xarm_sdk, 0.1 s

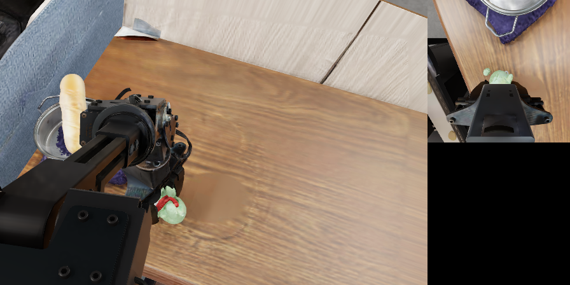R 241 69 47, 0 0 -100, 98 -20 0, 30. Camera -2 -106 589, 52 23 -82, 40 -91 0
arm.set_servo_cartesian([241.4, 69.3, 47.2, 180.0, -0.2, 78.2])
arm.set_gripper_position(515)

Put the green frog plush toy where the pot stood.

arm.set_servo_cartesian([237.4, 74.5, 43.5, 180.2, -0.5, 78.4])
arm.set_gripper_position(0)
